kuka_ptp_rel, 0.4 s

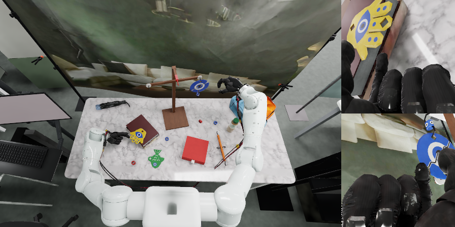R joints -29 -54 72 -54 -27 -27 41, 656 -287 408, -5 72 -69, -100 -7 0, 22, tips -22 -150 180, -17 -170 174, -14 -128 91, -2 -131 77, 6 -133 70. L joints 64 -42 -66 -54 -15 34 -57, 463 335 86, 21 -98 0, 1 0 -100, 39, tips -41 139 197, -22 179 196, -29 126 96, -17 127 82, -2 122 75. Camera -26 -5 1291, 49 2 -87, 1 -100 -1

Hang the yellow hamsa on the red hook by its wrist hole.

R: GRIP(26.0)
L: PTP_REL {A1 -0.22, A2 -0.35, A3 0.21, A4 0.75, A5 0.15, A6 -0.43, A7 0.04}
L: GRIP(39.2)
